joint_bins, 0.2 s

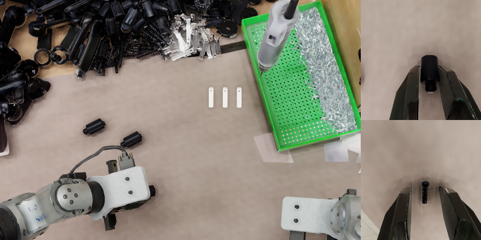R joints -51 -69 66 -39 13 68 45, 172 -188 13, -1 0 -100, 100 -9 -1, 27. L joints -84 87 -117 -22 -55 0 -16, 202 122 27, 17 -59 -79, -96 -28 1, 19. Camera 142 8 852, 22 7 -97, 6 -100 -6

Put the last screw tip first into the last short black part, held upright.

128 128 128 128 128 128 128 82 140 123 127 142 128 106 128 0
